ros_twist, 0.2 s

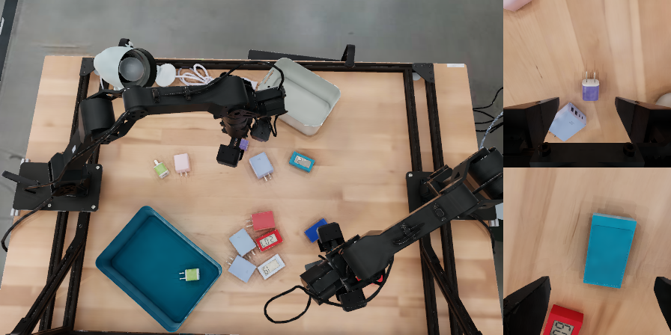R -197 -193 58, -7 0 -100, 95 29 -6, 70. L 118 43 70, 0 -2 -100, 97 -26 1, 71. Camera -229 -3 999, 28 1 -96, 2 -100 -1

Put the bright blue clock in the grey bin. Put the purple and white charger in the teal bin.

right_twist: {linear: {x: -0.002, y: 0.010, z: -0.003}, angular: {x: -0.03, y: -0.05, z: -0.14}}
right_gripper: {position: 0.070}
left_twist: {linear: {x: 0.039, y: -0.013, z: -0.002}, angular: {x: 0.01, y: 0.01, z: -0.06}}
left_gripper: {position: 0.071}
